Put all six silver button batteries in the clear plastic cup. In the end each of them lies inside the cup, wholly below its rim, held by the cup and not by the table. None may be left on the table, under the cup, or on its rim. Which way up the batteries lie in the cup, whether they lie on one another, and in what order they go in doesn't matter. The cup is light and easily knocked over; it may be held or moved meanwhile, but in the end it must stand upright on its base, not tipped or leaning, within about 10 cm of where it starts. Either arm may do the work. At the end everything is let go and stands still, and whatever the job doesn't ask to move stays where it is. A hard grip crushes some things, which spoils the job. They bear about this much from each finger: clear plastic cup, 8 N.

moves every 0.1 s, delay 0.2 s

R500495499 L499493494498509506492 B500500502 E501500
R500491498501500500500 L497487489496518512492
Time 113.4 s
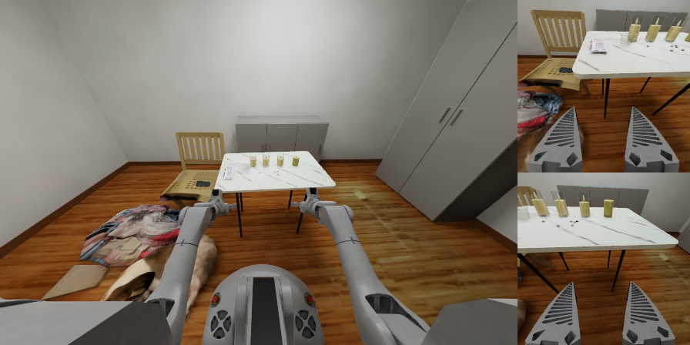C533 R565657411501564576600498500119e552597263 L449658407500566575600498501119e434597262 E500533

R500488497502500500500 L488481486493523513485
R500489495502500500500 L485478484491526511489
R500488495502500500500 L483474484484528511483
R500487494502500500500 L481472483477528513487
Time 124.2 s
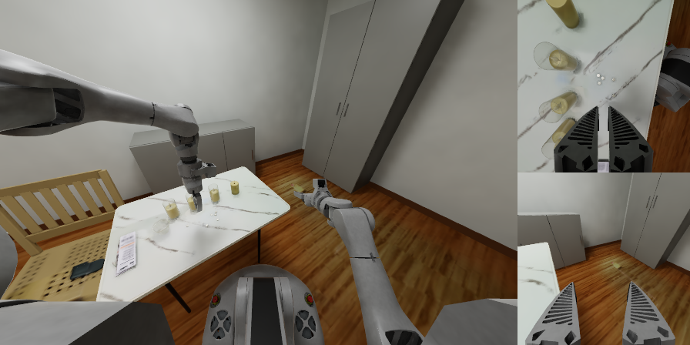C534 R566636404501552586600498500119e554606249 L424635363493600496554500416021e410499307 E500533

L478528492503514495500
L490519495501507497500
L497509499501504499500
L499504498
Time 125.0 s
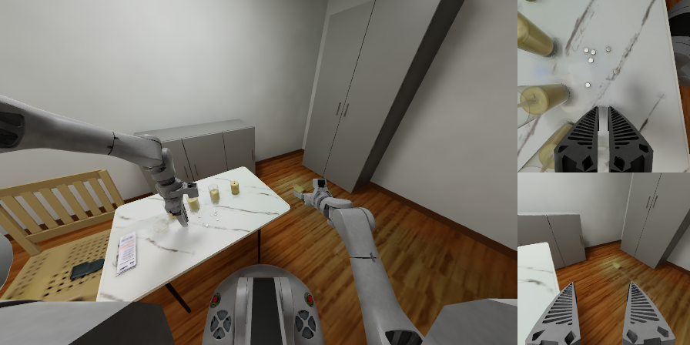C534 R566636404501552586600498500119e554606249 L413648360499600501534501406021e399503300 E500533

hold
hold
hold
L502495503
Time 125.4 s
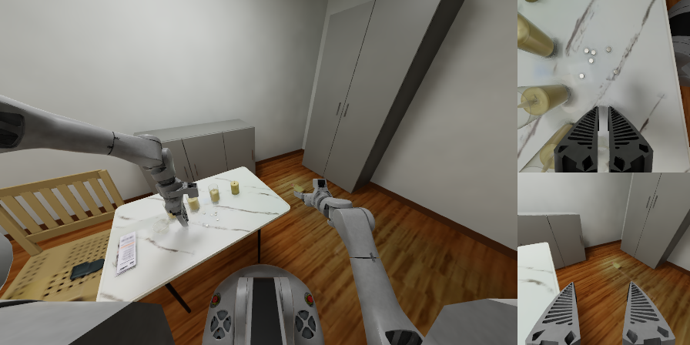C534 R566636404501552586600498500119e554606249 L414648360499600501534502406021e400503301 E500533

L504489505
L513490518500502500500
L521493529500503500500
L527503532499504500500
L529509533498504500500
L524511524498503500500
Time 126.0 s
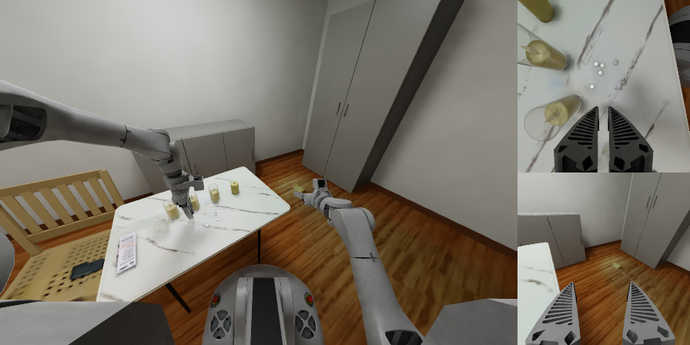C534 R566636404501552586600498500119e554606249 L420644372499600503530503405021e407503306 E500533

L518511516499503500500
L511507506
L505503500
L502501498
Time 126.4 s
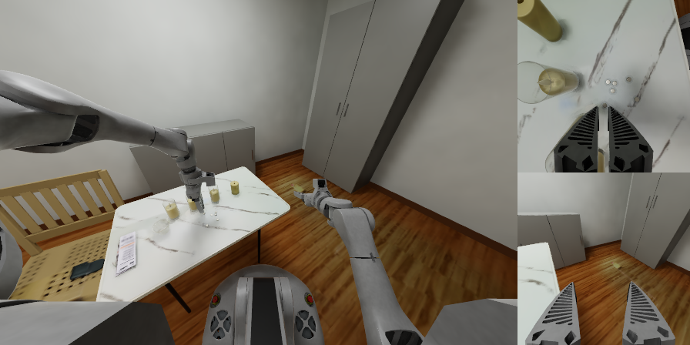C534 R566636404501552586600498500119e554606250 L427647380499600502526502404021e416507314 E500533

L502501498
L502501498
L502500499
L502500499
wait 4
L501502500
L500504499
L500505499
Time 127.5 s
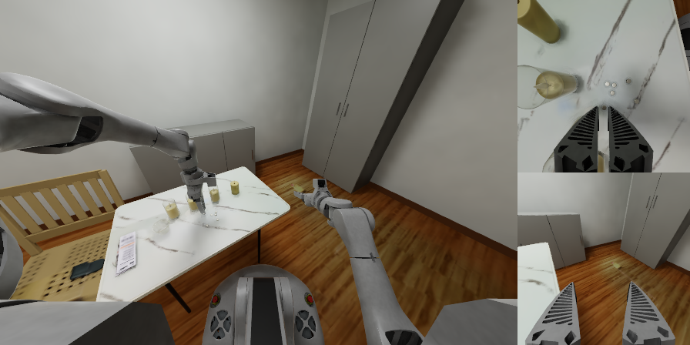C534 R566636404501552586600498500119e554606250 L428648379499600501526501404021e416508314 E500533

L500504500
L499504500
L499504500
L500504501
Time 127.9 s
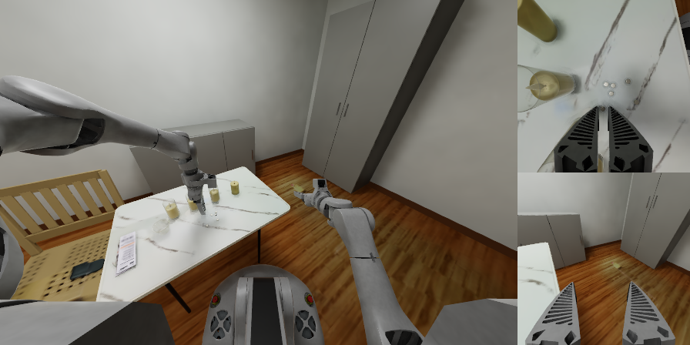C534 R566636404501552586600498500119e554606250 L428650379499600501526501404021e417508314 E500533

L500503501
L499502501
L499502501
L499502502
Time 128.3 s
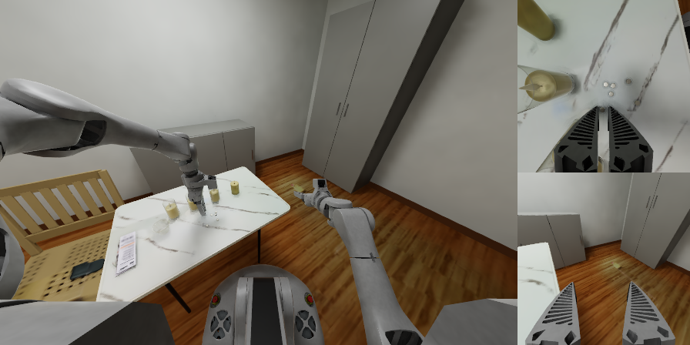C534 R566636404501552586600498500119e554606250 L428651378499600501526501404021e417509315 E500533

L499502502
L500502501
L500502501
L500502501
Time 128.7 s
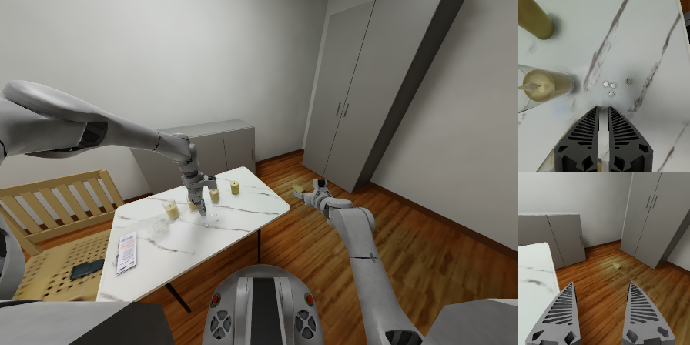C534 R566636404501552586600498500119e554606250 L428652379499600501526501404021e417510315 E500533

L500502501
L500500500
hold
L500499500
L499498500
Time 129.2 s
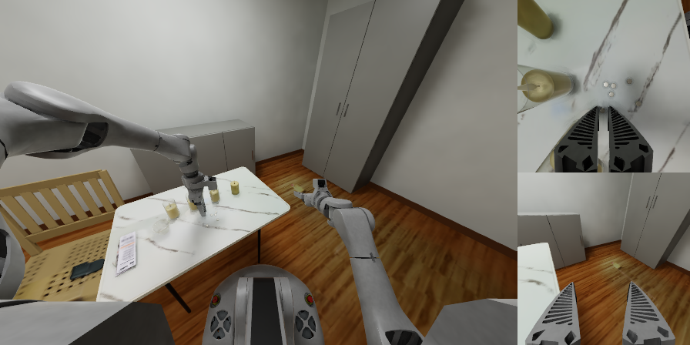C534 R566636404501551586600498500119e554606250 L428652379499600501527501404021e417510315 E500533

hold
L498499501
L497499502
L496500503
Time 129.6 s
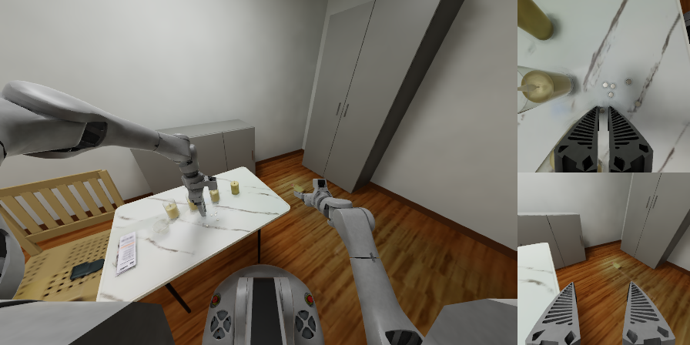C534 R566636404501551586600498500119e554606250 L428652379499600501526501404021e417510315 E500533

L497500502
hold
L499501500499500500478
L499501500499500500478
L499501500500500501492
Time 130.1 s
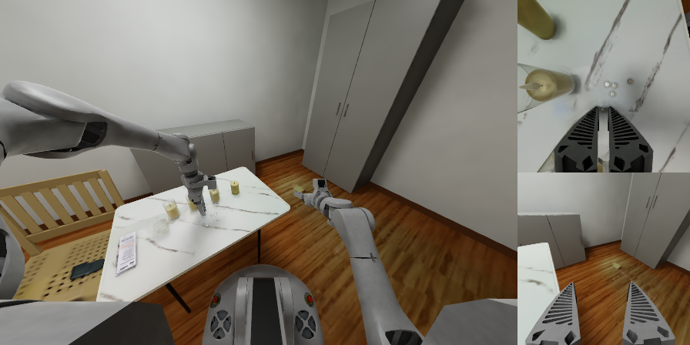C534 R566636404501551586600498500119e554606250 L428652379500600501527501404009e417510315 E500533

L499500500500500501492
L499500500500500500492
L497488498
L495475497
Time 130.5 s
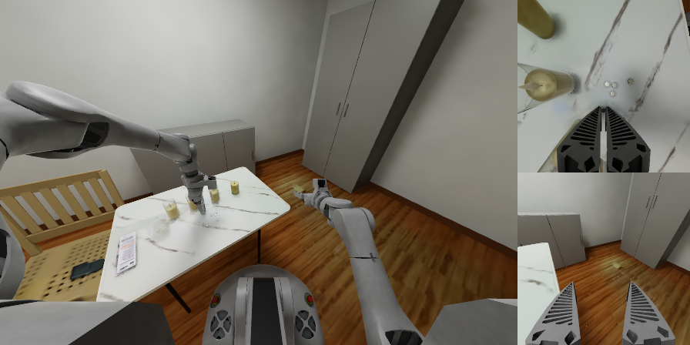C534 R566636404501551586600498500119e554606250 L428652379499600501527501404009e416509314 E500533

L483462493
L473458487
L462466481
L456476477
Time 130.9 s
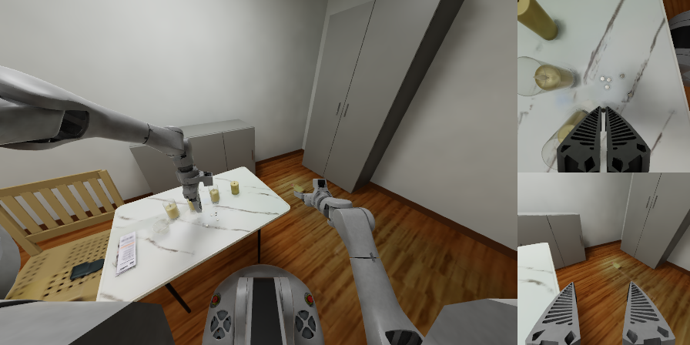C534 R566636404501552586600498500119e554606250 L422641374499600500526500403009e410503308 E500533

L454487473
L454492473e461502459
L458498475e466508462
L463504475
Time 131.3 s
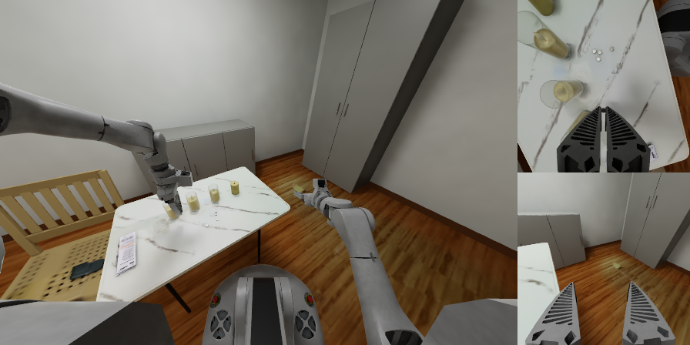C534 R566636404501552586600498500119e554606250 L403635362498600500526501403009e397498295 E500533

L474504483
L484502492
L492501497
L496499500
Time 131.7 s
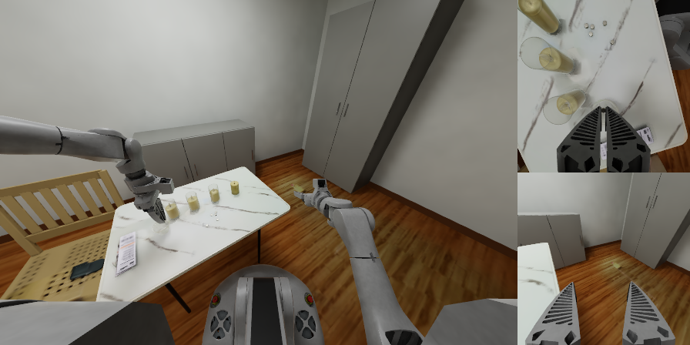C534 R566636404501552586600498500119e554606250 L391638354499600501527501404009e389501286 E500533

L497498501
L497498500
L497498500
L498499500
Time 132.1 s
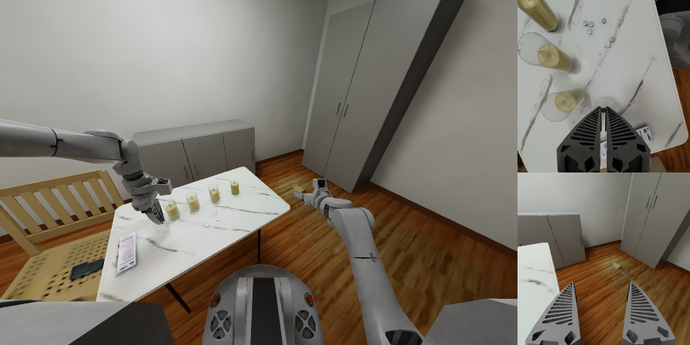C534 R566636404501552586600498500119e554606250 L391638354500600501527501404009e388501285 E500533

hold
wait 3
L500508499
L500517498
L500525498
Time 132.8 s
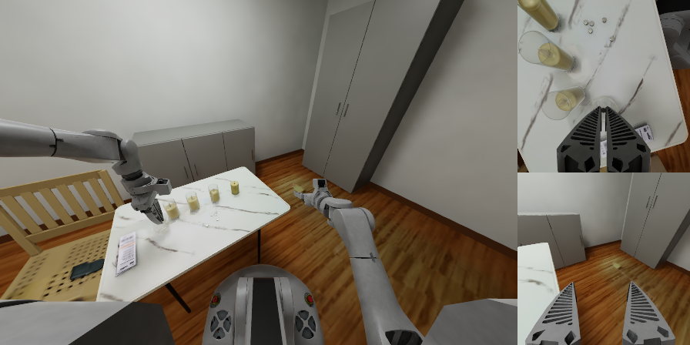C534 R566636404501552586600498500119e554606250 L390639354499600501527501404009e388502285 E500533

L501528497
L502520496499500500514
L502510497499500500507
L502504500
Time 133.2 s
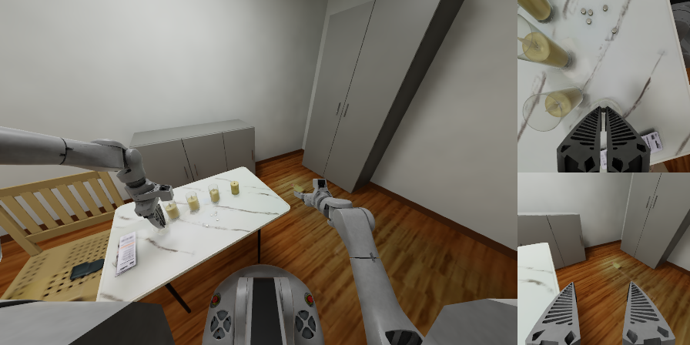C534 R566636404501552586600498500119e554606250 L390647353499600501526501404010e389505288 E500533

L501502500
L502501500
L502501500
L502501500
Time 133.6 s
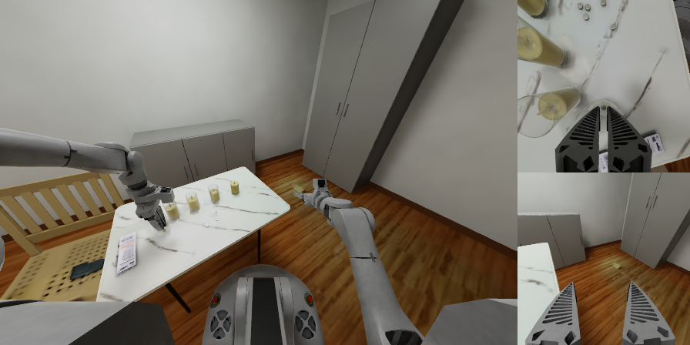C534 R566636404501552586600498500119e554606250 L390648353499600501526501404016e389505289 E500533

L502501500
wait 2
L500489500
L500478499
L500470501
L503466503
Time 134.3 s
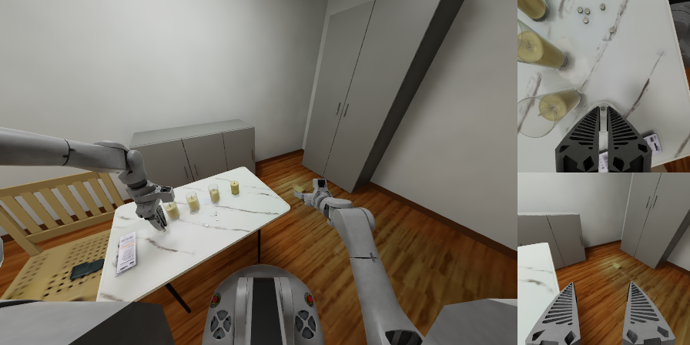C534 R566636404501552586600498500119e554606250 L391645353500600500526500404016e389504287 E500533

L517473506
L531482508
L548493508500500500506
L557501508500501501506
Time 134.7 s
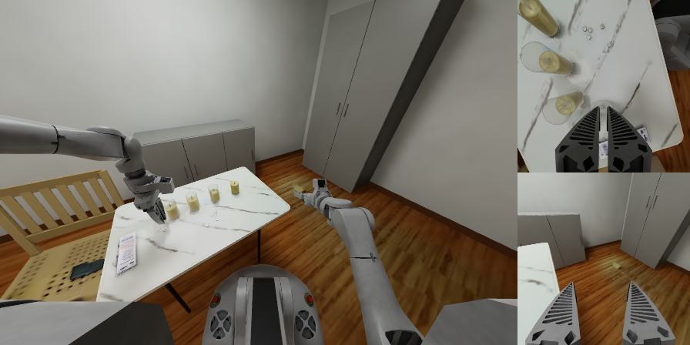C534 R566636404501552586600498500119e554606250 L398634355500600501527501404016e390499287 E500533

L560515504
L561525503
L552534499e524522535
L544539497e522528531
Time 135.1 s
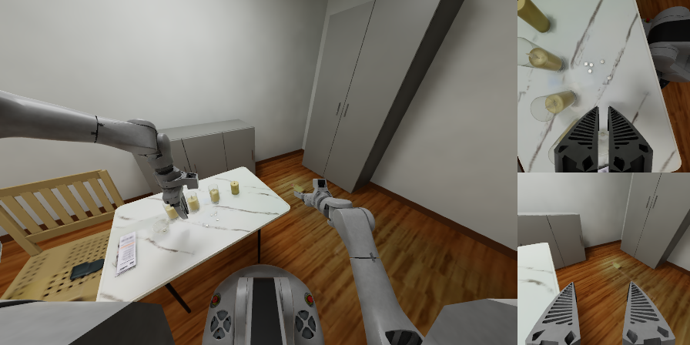C534 R566636404501552586600498500119e554606250 L424637361500600503527503404020e398499297 E500533

L526535493497500501500
L512525494
L503512498
L500504498
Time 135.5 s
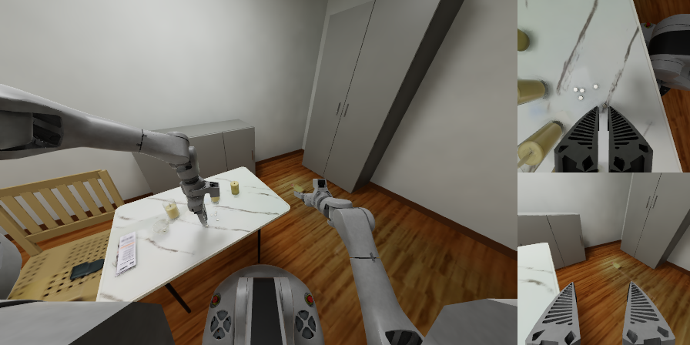C534 R566636404501552586600498500119e554606250 L437648361499600501526501403020e405506306 E500533

hold
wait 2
L499503500
L499507500
L499507499
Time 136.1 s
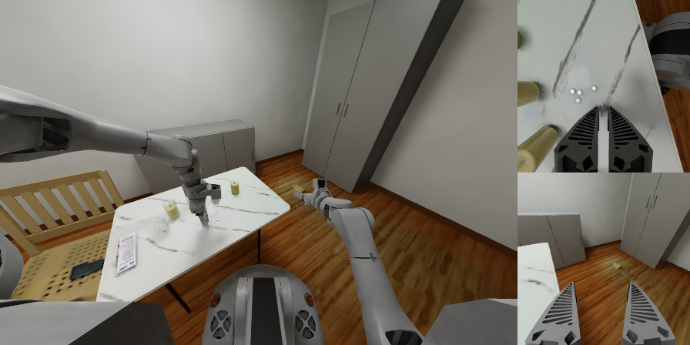C534 R566636404501552586600498500119e554606250 L437650361499600501526501403020e406507307 E500533

L500506499
L501503500
L501502501
L501501501500500500479
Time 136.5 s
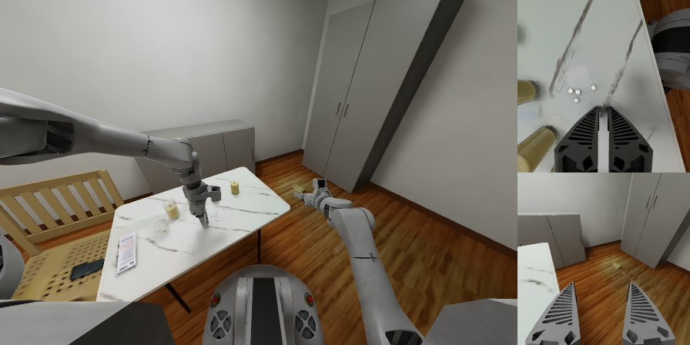C534 R566636404501552586600498500119e554606250 L437652360499600501526501403020e406508308 E500533

L501500500500500500479
L500500500500500499492
L500500500500500500492
L500500500500500500492
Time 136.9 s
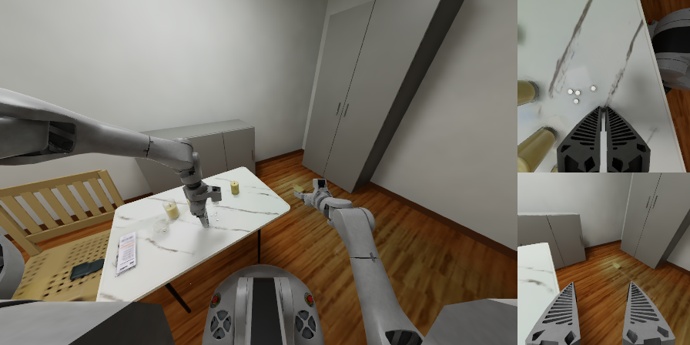C534 R566636404501552586600498500119e554606250 L437652360499600501526501403009e406509308 E500533

L497487500
L494474499
L479463500
L466459499
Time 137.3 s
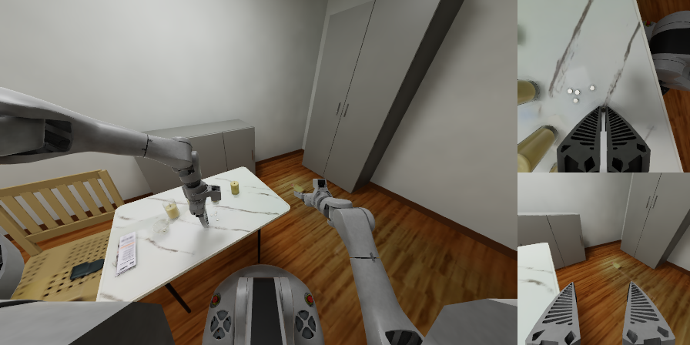C534 R566636404501552586600498500119e554606250 L437648359499600500526500403009e404506305 E500533

L454467498
L446477498
L441487496e468505462
L439492496e471510463
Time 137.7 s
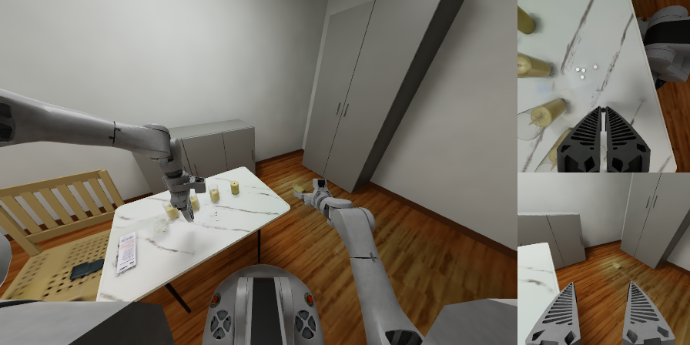C534 R566636404501552586600498500119e554606250 L417637356498600499526500403009e396501295 E500533

L444502491
L451504495
L465504497
L477504498
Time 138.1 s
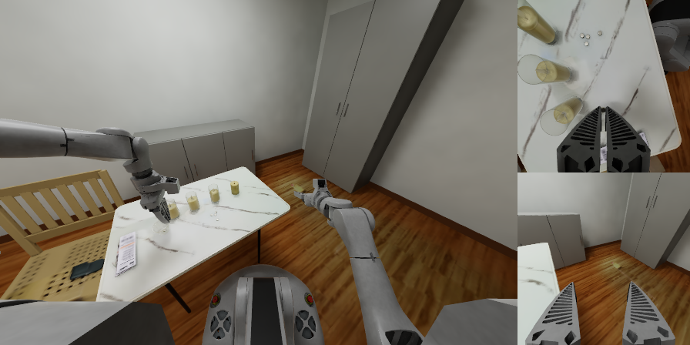C534 R566636404501552586600498500119e554606250 L394637353499600500526501403009e387503284 E500533

L489502499
L496501499e502495502
Le503494503
L500495506
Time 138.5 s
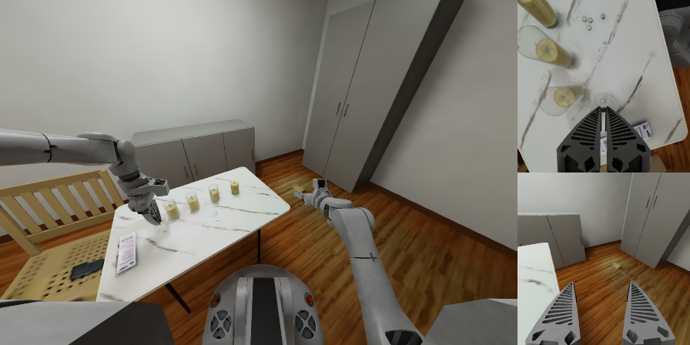C534 R566636404501552586600498500119e554606250 L388639351499600500527500404009e385505281 E500533

L501497504
hold
hold
hold
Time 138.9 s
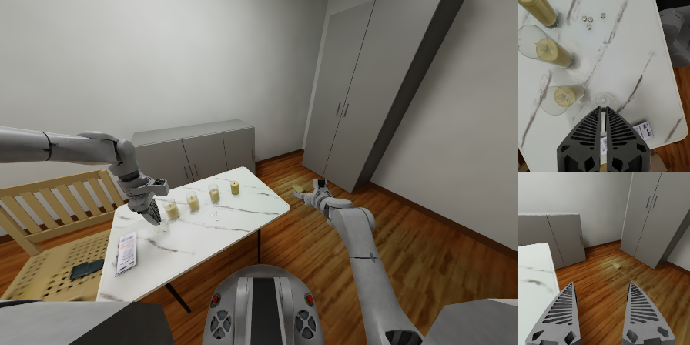C534 R566636404501552586600498500119e554606250 L388638353499600501526501403009e386504282 E500533

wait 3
L500509500
L500517500
L500524498
L500527497
L500519496499499500514
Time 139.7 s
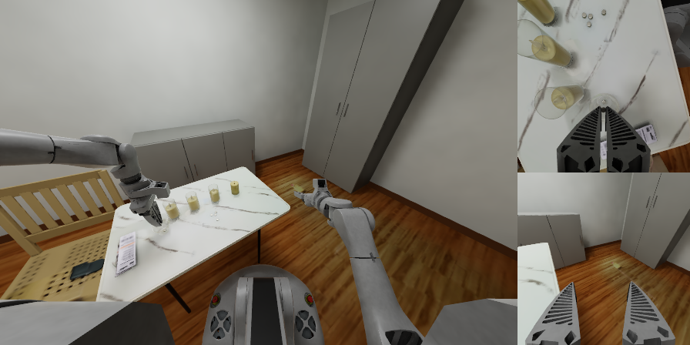C534 R566636404501552586600498500119e554606250 L388643353499600502526502404009e387505284 E500533

L500510496499499500506
L499503499e504497505
Le503496504
L500497504
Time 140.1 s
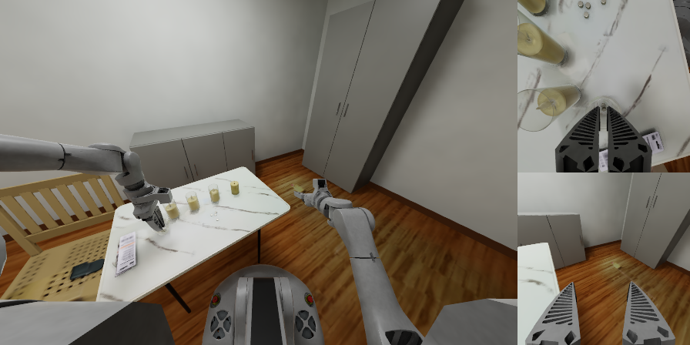C534 R566636404501552586600498500119e554606250 L388649351500600500527500404015e388507286 E500533

L501499502
hold
hold
hold
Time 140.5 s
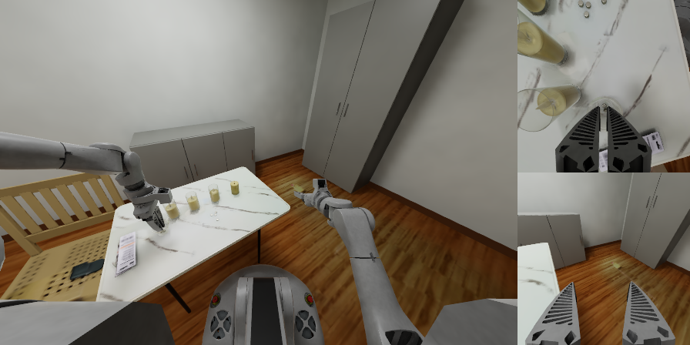C534 R566636404501552586600498500119e554606250 L388648353499600501527501404015e388506287 E500533

L499490499
L499479499
L501469503
L503466505
L513474510
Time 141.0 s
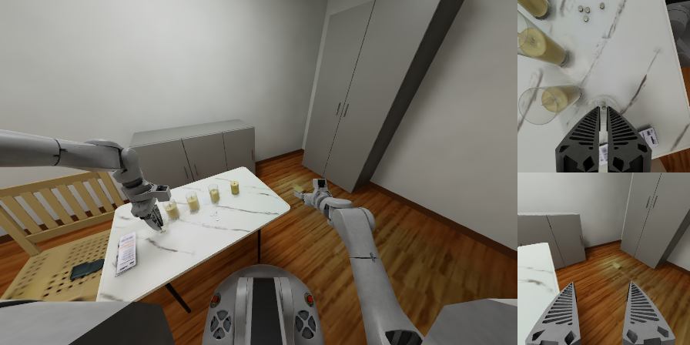C534 R566636404501552586600498500119e554606250 L389642352499600500527500404015e388504285 E500533

L523483515
L538492519
L546500520
L552509521499501501507
